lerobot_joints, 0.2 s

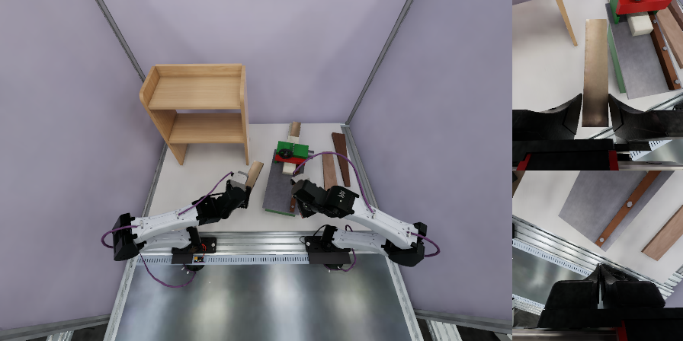R joints 61 54 61 -73 14 33, 103 -163 194, 43 24 -87, 43 -90 -4, 0. L joints -67 59 41 -21 -35 -27, 192 76 163, 79 -35 -51, -39 -92 3, 51. Camera -180 11 964, 52 1 -85, -1 -100 -1
{"right_j1.pos": 61.4, "right_j2.pos": 53.7, "right_j3.pos": 61.3, "right_j4.pos": -72.6, "right_j5.pos": 14.5, "right_j6.pos": 33.0, "right_grip.pos": 0, "left_j1.pos": -66.8, "left_j2.pos": 58.5, "left_j3.pos": 40.7, "left_j4.pos": -21.4, "left_j5.pos": -35.2, "left_j6.pos": -27.1, "left_grip.pos": 58}

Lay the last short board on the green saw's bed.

{"right_j1.pos": 61.4, "right_j2.pos": 53.7, "right_j3.pos": 61.3, "right_j4.pos": -72.6, "right_j5.pos": 14.5, "right_j6.pos": 33.0, "right_grip.pos": 0, "left_j1.pos": -80.5, "left_j2.pos": 72.5, "left_j3.pos": 49.3, "left_j4.pos": -23.0, "left_j5.pos": -46.5, "left_j6.pos": -38.4, "left_grip.pos": 42}
